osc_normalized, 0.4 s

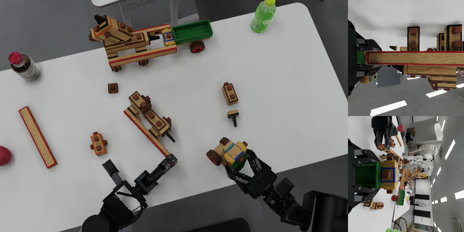R 334 -150 137, 87 47 -15, 48 -88 0, 52. L 378 18 80, 48 -87 0, 0 0 100, 31. Camera 239 46 1045, 27 -7 -96, -25 -97 0

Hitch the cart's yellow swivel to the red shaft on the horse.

[-0.043, 0.025, -0.018, -0.221, 0.386, 0.003, 0.80, 0.000, 0.000, 0.000, 0.000, 0.000, 0.000, 1.00]
